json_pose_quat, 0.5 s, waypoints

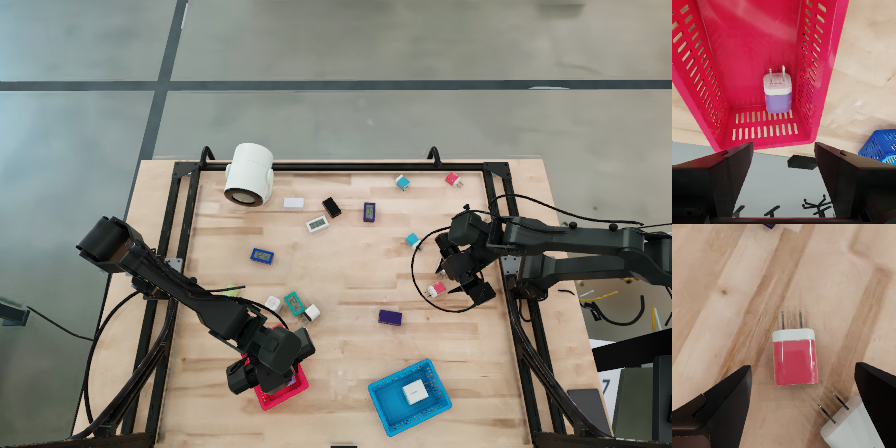R 7 -258 58, -22 45 -87, 90 43 -1, 54. L -218 133 89, -37 -30 -88, 44 -89 12, 53. Camera -292 21 1027, 43 0 -91, 0 -100 0
{"right": {"position": [0.007, -0.258, 0.058], "rotation": [0.222, -0.517, -0.816, -0.135], "gripper": 0.054}, "left": {"position": [-0.218, 0.133, 0.089], "rotation": [0.112, 0.947, 0.209, -0.219], "gripper": 0.053}}

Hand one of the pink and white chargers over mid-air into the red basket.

{"right": {"position": [-0.001, -0.248, 0.020], "rotation": [0.224, -0.497, -0.828, -0.129]}, "left": {"gripper": 0.054}}
